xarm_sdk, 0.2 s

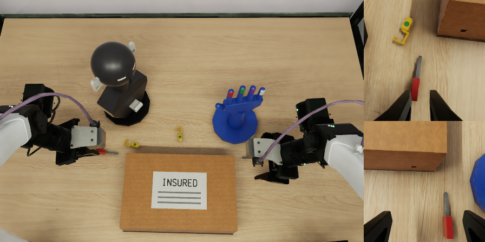R 243 -203 66, 6 54 -84, 100 -1 6, 69. L 285 214 58, 3 -56 -83, -100 -7 1, 19. Camera 6 -1 871, 40 -1 -92, -1 -100 1
right.set_servo_cartesian([243.3, -202.8, 65.7, 175.7, -32.9, 91.9])
right.set_gripper_position(638)
left.set_servo_cartesian([284.8, 214.1, 57.8, 179.2, -34.0, -85.3])
left.set_gripper_position(179)

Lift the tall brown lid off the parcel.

right.set_servo_cartesian([193.4, -183.9, 64.6, 181.0, -27.9, 86.6])
right.set_gripper_position(739)
left.set_servo_cartesian([265.3, 205.8, 55.6, 172.3, -31.8, -71.6])
left.set_gripper_position(134)
